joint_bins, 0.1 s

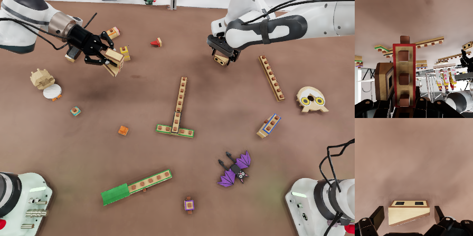R joints 5 48 22 -90 -22 133 -104, 632 -228 19, -1 0 -100, 62 78 0, 85. L joints 13 27 -24 -117 -58 107 -35, 470 220 188, -34 -86 -38, 90 -42 13, 32. Camera 5 1 790, 37 -2 -93, 2 -100 3

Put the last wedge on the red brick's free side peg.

128 128 128 128 128 128 128 241 128 128 128 128 128 128 128 0
